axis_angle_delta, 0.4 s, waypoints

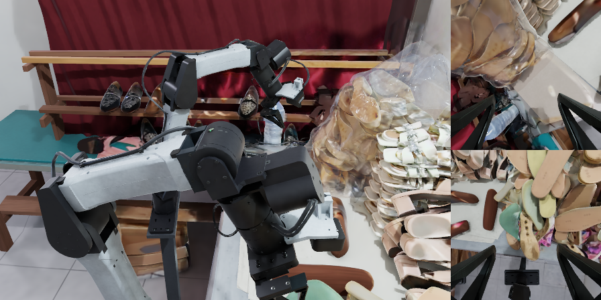R 269 -268 305, 45 2 -89, 0 -100 -3, 98. L 395 413 242, 57 -5 -82, -62 -68 -39, 97. Camera 159 -651 763, 2 85 -52, 100 -3 0

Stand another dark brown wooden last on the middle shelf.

right position: 0.0 0.0 0.0
left position: 6.6 -12.1 -5.0; rotation: 0.17 0.25 -0.95 29.9; gripper: 9.8
